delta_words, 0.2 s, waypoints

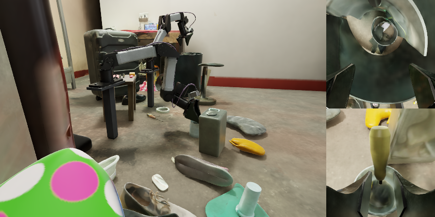R 204 385 898, 77 29 -57, -59 -3 -81, 34. L 203 -11 1807, 38 88 29, 63 -1 -78, 86. Camera 490, 0 34 94, 100 0 0

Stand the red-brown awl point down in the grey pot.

R left 27 up 33 away 21 tipaway 0 open 1 L right 0 tipleft 1 open 1
